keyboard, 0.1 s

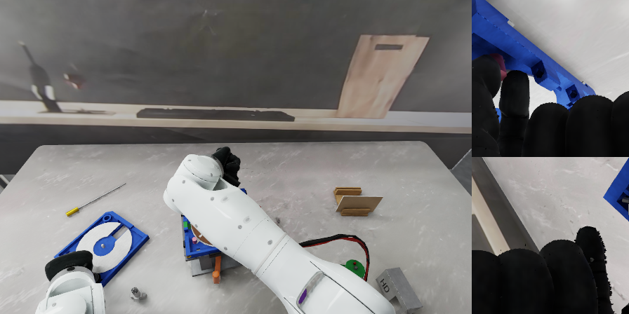R -2 549 456, 33 94 -4, -12 0 -99, 30, tips 0 -129 185, 11 -163 190, 2 -129 114, 45 -151 89, 21 -128 75. L -368 685 268, 14 97 20, -84 1 54, 8, tips -14 153 199, -16 158 187, -16 130 115, -2 131 104, 11 127 97. Camera 711, 0 70 72, 100 -1 0

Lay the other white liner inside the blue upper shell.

R> z3 L> x8
